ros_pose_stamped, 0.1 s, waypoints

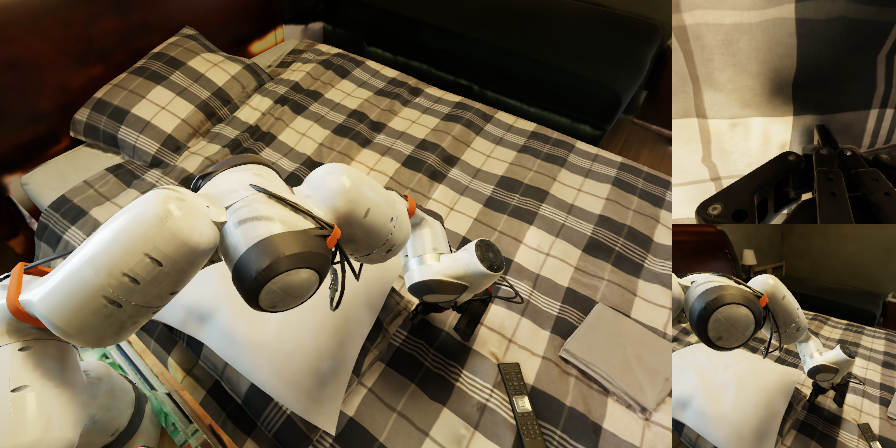R 601 -233 309, -4 26 -97, -100 -8 2, 0. Camera 117 -393 1230, 48 42 -77, 66 -75 0
pose: {position: {x: 0.6008, y: -0.2331, z: 0.3092}, orientation: {x: -0.728, y: 0.673, z: 0.103, w: 0.082}}
gripper: {position: 0.0001}

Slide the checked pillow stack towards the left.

pose: {position: {x: 0.6060, y: -0.2585, z: 0.3445}, orientation: {x: -0.725, y: 0.677, z: 0.100, w: 0.080}}
gripper: {position: 0.0014}
